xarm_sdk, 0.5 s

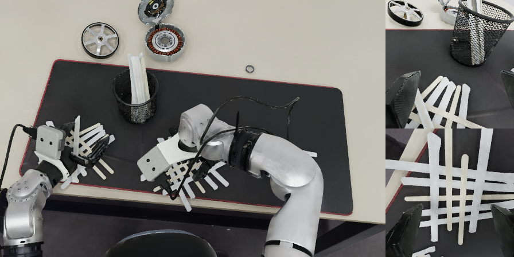R 298 -65 34, -5 8 -100, 89 46 -1, 74. L 364 128 64, 77 -58 -26, -54 -82 22, 82. Camera 0 1 861, 41 -9 -91, -10 -99 6
right.set_servo_cartesian([298.4, -64.9, 34.3, -179.6, -5.1, 117.2])
right.set_gripper_position(763)
left.set_servo_cartesian([364.4, 128.2, 64.5, 139.8, -70.2, 5.1])
left.set_gripper_position(850)

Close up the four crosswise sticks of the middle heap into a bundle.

right.set_servo_cartesian([295.9, -64.0, 18.7, -179.4, -5.1, 118.1])
right.set_gripper_position(751)
left.set_servo_cartesian([364.4, 128.2, 64.5, 139.9, -70.2, 5.1])
